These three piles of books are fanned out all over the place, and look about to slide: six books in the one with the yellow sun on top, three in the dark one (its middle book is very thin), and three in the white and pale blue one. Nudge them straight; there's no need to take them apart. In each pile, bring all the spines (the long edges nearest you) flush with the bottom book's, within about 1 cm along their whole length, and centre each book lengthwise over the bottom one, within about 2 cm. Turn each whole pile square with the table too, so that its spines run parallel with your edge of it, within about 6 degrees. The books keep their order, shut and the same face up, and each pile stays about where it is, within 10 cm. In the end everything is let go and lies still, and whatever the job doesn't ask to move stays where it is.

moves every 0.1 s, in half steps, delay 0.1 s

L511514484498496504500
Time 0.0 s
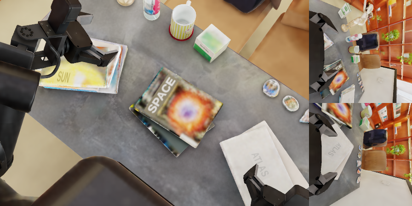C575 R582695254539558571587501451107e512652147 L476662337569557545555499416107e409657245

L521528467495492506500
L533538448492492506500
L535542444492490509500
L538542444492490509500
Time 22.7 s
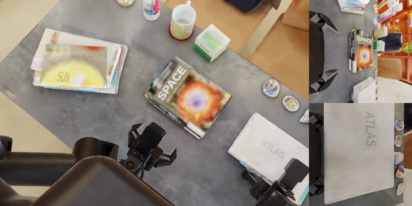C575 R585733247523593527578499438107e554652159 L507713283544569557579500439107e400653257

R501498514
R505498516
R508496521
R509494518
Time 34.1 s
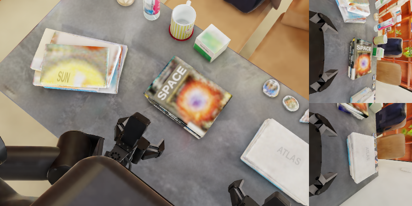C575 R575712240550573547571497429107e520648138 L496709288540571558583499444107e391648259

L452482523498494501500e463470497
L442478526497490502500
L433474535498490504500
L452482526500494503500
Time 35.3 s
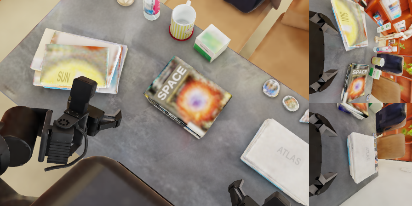C575 R575712240550573547570497429107e520648138 L465696305527575560592499460107e371622267

L450482520497496502500
L448480521497494502500
L451480524500494503500e481444502
L458488514497494502500e484458489
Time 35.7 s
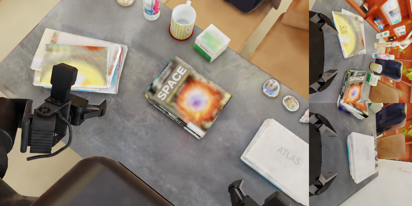C575 R575712240550573547570497429107e520648138 L454691310524576561594499465107e366610270

L465490513497494502500
L473490510
L480490510
L483494508500498500500
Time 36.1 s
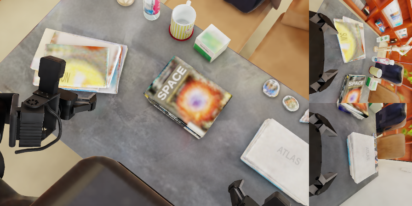C575 R575713240550573547570497429107e520648138 L449690312522577560594499467107e364604269

L485494506
L488496504498496501500
L491496504
L492494506
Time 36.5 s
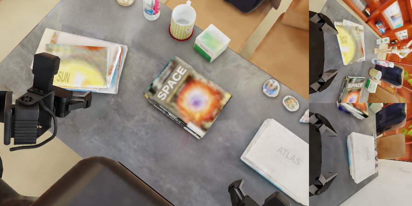C575 R575713240550573547570497429107e520648138 L447689313520577560595500469107e363601267

L492494506
L492496503
L496498501
hold
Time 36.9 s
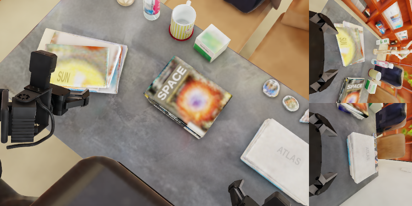C575 R575713240550573547570497429107e520648138 L445688314520577560595500469107e363600267

hold
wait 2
L516500525497494510500
L533500551496490521500
L542490553502496513500
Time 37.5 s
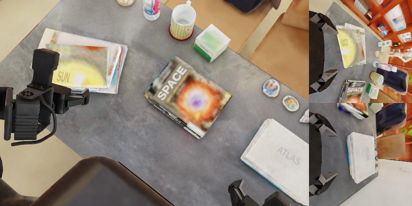C575 R575713240550573547570497429107e520648138 L446689317510581558596507475107e365603273

L545488557504498512500e546528588
L540498557498494521500
L548488571503496520500
L552494576502494523500
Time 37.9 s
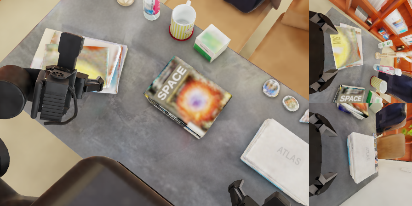C575 R575713240550573547570497429107e520648138 L452690325497583556596519477107e375612289

L556502583502492523500
L560506575502492519500
L555526557503494510500
L527548547505496514500e560520547
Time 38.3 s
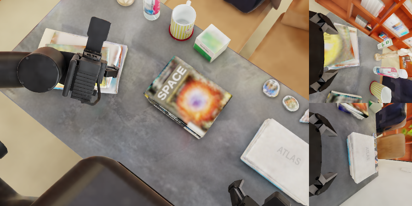C575 R575713240550573547570497429107e520648138 L458693334485582555594530481107e385623295

L514546532504498509500
L510552513
L504564505
L498554497498500504500
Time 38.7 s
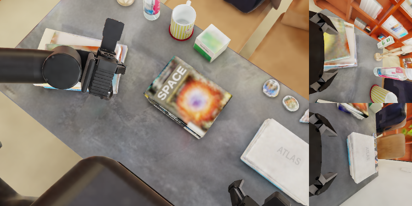C575 R575713240550573547570497429107e520648138 L461703340481580557592534483107e393627300

L483524500
L470504510
L458498514
L457500512
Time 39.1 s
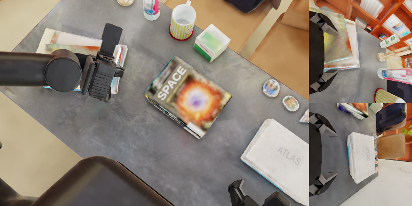C575 R575713240550573547570497429107e520648138 L457708340480581556592535482107e392627299

L454500512
L452500513
L452498513
L452498513
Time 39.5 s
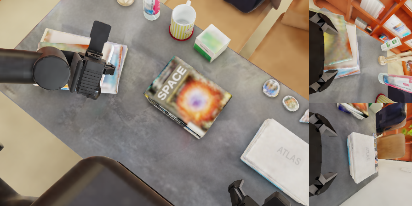C575 R575713240550573547570497429107e520648138 L450708342481581555592534482107e388620300

L474466512497498500500
L497434510494496495500
L494442539493496490500
L478468564490496487500
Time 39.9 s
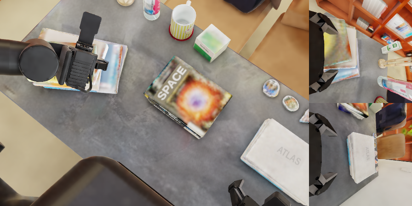C575 R575713240550573547570497429107e520648138 L448702343482584551593531482107e385613302

L461480579489494488500
L470482560495494494500
L473488560497494492500
L473498560490496487500
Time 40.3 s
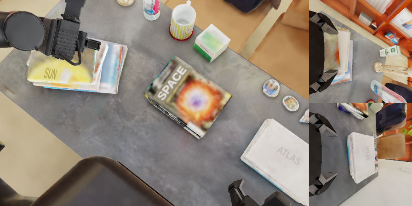C575 R575713240550573547570497429107e520648138 L443700354489590542596520482107e383602304

L460492580492492489500
L470490560495494494500
L473498557496494491500
L471506561492494486500
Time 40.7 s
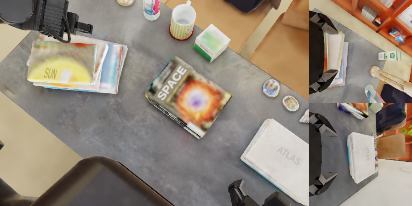C575 R575713240550573547570497429107e520648138 L437700366495593536598511484107e384601305

L465508573491490484500
L481502552494492489500
L489526536498494494500
L495554524498498494500
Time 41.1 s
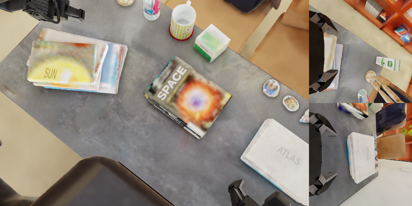C575 R575713240550573547570497429107e520648138 L432702375500595532599504488107e386605306

L495558516496496495500
L499560508496496495500e524556495
L500566507e527558493
L500558497
